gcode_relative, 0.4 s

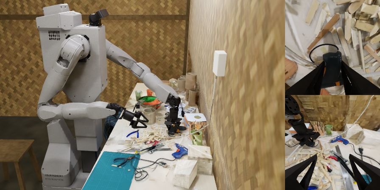R 449 -260 150, 93 -3 -37, -2 -100 4, 89. L 616 -96 23, -4 -8 -100, -93 37 1, 42. Camera 582 -1752 883, -10 93 -34, 99 10 0

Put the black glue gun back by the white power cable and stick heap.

T1 G91 G1 X0.0 Y0.0 Z0.0 A0.0 B0.0 C0.0 S89.0
T2 G91 G1 X1.5 Y-0.3 Z-0.1 A0.3 B0.0 C-0.1 S61.7
